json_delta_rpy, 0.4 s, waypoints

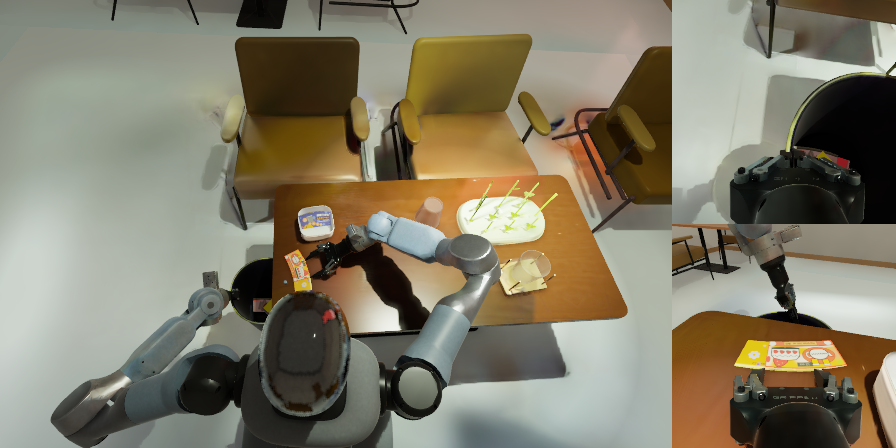R 410 59 604, -31 79 -53, 93 37 0, 67. L 339 333 503, 43 1 -90, 18 -98 8, 4. Camera -80 -41 1778, 50 1 -87, 5 -100 2

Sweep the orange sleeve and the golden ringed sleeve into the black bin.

{"right": {"position": {"x": -6.3, "y": 16.5, "z": -0.7}, "rotation": {"roll": 0.0, "pitch": 0.0, "yaw": 0.7}, "grip": 0.64}, "left": {"position": {"x": 0.1, "y": -0.2, "z": 0.2}, "rotation": {"roll": 0.0, "pitch": -0.1, "yaw": 0.0}, "grip": 0.00}}
